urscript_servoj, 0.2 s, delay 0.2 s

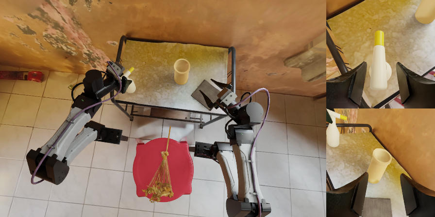R joints 5 40 30 9 -47 -23, 257 -170 934, 61 79 -1, 74 -56 37, 60. L joints -12 50 29 -5 18 9, 285 204 825, 79 -47 -40, -52 -85 -1, 54. Camera -11 -10 1574, 22 1 -97, 15 -99 2
servoj([0.0952, 0.6972, 0.5268, 0.1543, -0.8225, -0.3969]) # right
rq_move(80) # right
servoj([-0.2032, 0.8648, 0.5133, -0.0798, 0.3131, 0.1523]) # left
rq_move(96) # left

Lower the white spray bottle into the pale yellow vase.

rq_move(79) # right
servoj([-0.1857, 0.8702, 0.5172, -0.0470, 0.3408, 0.1319]) # left
rq_move(95) # left
